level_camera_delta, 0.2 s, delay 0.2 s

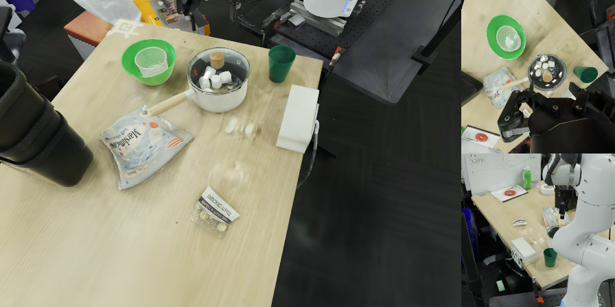R -42 364 519, -1 100 0, 94 1 35, 89. Camera 577, -1 88 47, 100 1 0

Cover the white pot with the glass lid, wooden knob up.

done
